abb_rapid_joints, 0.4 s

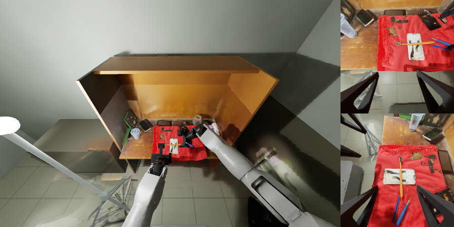R joints -31 -22 42 72 11 -14 62, 635 -15 132, 9 65 -76, 99 -1 11, 89. L joints -10 8 -17 -105 23 46 -26, 526 121 117, 70 -1 -71, -2 -100 0, 89. Torso joints -382. Base. Camera 155 60 862, 74 0 -67, 0 -100 0
T_ROB_R: MoveAbsJ [-30.9,-22.4,41.7,71.6,11.1,-13.6,62.1], vmax, fine, tool0;
T_ROB_R: g_MoveTo 89.0;
T_ROB_L: MoveAbsJ [-9.6,8.4,-17.5,-105.2,22.8,45.8,-25.9], vmax, fine, tool0;
T_ROB_L: g_MoveTo 88.8;
Set_torso [-381.8];
Set_base [0.0,0.0,0.0];

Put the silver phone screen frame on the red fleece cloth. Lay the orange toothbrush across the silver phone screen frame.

T_ROB_R: MoveAbsJ [-29.0,-24.8,40.9,74.0,10.6,-14.0,62.6], vmax, fine, tool0;
T_ROB_R: g_MoveTo 89.7;
T_ROB_L: g_MoveTo 89.6;
Set_base [0.0,0.0,-0.1];
